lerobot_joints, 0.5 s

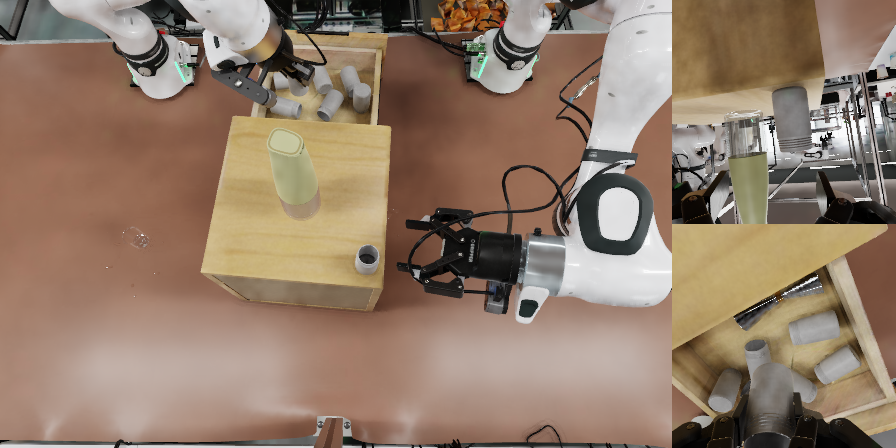R joints 16 -2 30 -109 25 104 74, 293 -58 375, -30 23 -93, -55 -83 -3, 40. L joints 1 40 -19 -68 -64 98 -68, 666 134 417, -22 -94 -26, 96 -26 14, 76. Camera 854 37 1046, -34 -2 -94, 0 100 -2
{"right_j1.pos": 16.4, "right_j2.pos": -2.3, "right_j3.pos": 30.0, "right_j4.pos": -108.7, "right_j5.pos": 25.1, "right_j6.pos": 103.5, "right_j7.pos": 73.7, "right_grip.pos": 45, "left_j1.pos": 0.5, "left_j2.pos": 40.5, "left_j3.pos": -19.0, "left_j4.pos": -68.4, "left_j5.pos": -64.2, "left_j6.pos": 97.7, "left_j7.pos": -67.9, "left_grip.pos": 85}

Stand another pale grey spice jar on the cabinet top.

{"right_j1.pos": 12.3, "right_j2.pos": 0.3, "right_j3.pos": 26.1, "right_j4.pos": -99.8, "right_j5.pos": 22.9, "right_j6.pos": 98.0, "right_j7.pos": 84.1, "right_grip.pos": 0, "left_j1.pos": -2.1, "left_j2.pos": 35.3, "left_j3.pos": -17.4, "left_j4.pos": -68.7, "left_j5.pos": -52.1, "left_j6.pos": 89.8, "left_j7.pos": -65.3, "left_grip.pos": 86}
